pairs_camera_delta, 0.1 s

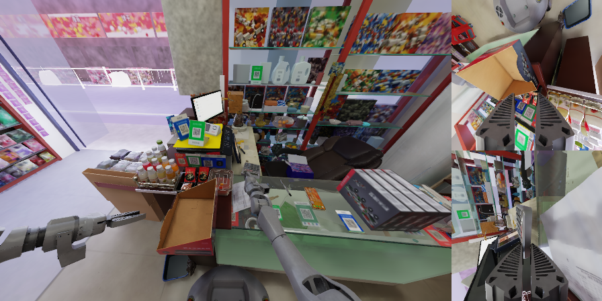R 144 174 898, -6 -24 97, -11 97 23, 19. L -379 281 550, 59 14 79, -80 11 59, 58. Base. Camera 743, 1 -81 -58

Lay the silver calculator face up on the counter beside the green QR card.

R: position x=+8 y=+6 z=-8 rotation rx=+0.0 ry=-0.1 rz=-0.3 grip=-19 | L: position x=+0 y=+0 z=+0 rotation rx=-0.1 ry=-0.1 rz=+0.0 grip=+2
